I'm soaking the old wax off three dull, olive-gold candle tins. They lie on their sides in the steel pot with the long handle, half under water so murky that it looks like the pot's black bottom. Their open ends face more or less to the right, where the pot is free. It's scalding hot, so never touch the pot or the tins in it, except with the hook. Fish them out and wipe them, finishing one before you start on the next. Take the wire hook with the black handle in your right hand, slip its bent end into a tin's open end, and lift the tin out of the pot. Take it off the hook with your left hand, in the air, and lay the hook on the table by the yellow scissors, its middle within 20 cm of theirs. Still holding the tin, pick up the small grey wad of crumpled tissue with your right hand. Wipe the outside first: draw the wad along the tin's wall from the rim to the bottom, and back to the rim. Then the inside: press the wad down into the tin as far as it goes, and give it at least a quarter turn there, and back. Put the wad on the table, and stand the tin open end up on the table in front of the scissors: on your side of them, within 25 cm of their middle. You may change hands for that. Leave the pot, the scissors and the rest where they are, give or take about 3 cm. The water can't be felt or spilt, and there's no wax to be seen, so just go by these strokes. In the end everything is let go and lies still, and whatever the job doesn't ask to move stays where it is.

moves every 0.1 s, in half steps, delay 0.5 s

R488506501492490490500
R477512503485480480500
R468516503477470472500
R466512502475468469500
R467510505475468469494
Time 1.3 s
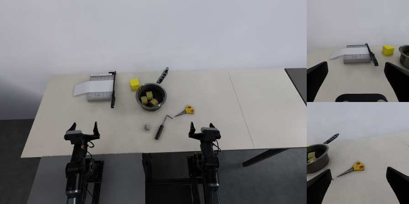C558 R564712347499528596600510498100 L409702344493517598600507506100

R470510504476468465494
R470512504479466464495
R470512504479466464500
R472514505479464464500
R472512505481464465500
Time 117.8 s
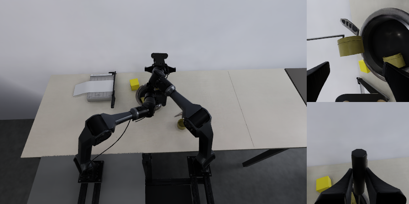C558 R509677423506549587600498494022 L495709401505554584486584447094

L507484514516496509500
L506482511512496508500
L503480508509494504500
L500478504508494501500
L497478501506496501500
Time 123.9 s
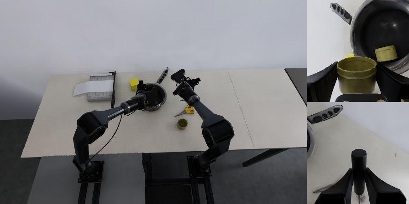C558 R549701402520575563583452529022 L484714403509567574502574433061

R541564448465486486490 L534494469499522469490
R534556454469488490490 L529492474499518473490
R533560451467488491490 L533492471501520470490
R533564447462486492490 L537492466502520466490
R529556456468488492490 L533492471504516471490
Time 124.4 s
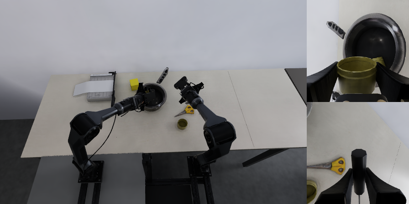C558 R557710394524583551573450546022 L489716399530568567504569428061

R529564451464486492490 L536492468506516468490
R528574447459486494490 L539492467509516465490
R523566453464488497490 L532490473508512468490
R524570447460488497490 L536494470510512467490
R526574443457486498490 L540498465514510465490
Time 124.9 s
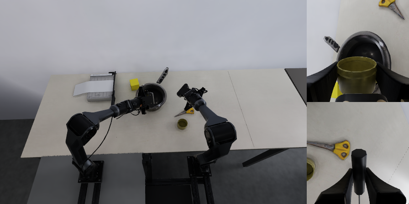C558 R563720386526589538563455563022 L494718393551561561509566426061

R522564451463490499490 L534500469511508470490
R521570448460488502490 L539500463518508471490
R521574448459490503490 L543498458521506468490
R520566452461490504490 L539496463519506473490
R513564457463492505490 L523492478513502482490
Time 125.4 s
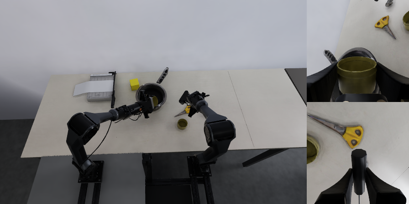C558 R567729379526594523554467577022 L500718387567546558517567427061

R509558467466492507490 L511488490506502492490
R506556472469492506490 L505490494504500495490
R504548477473494506490 L503494493
R502536481480498504490 L505494494
R501530483485500504490 L506494492
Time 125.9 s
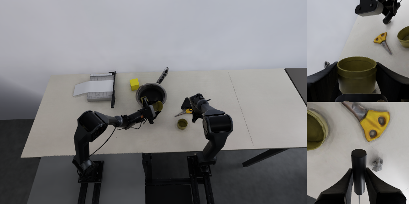C558 R571740373524597506546484588022 L507721381577527558526569433061

R502528486488502503490 L505496494
R501530487490504502490 L502498496
R500530489492504503490
R500530489495504502490
R500528489495504502490
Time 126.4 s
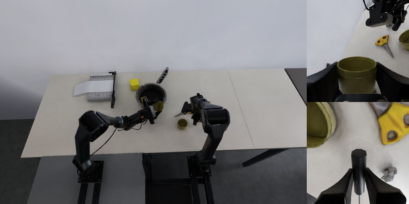C558 R572748370522597494540497592022 L508720381577524559528570434061

R502524486493506501490
R503520484493506501490
R504516482493504501490
R504514482493504501490
R504514482491504500490
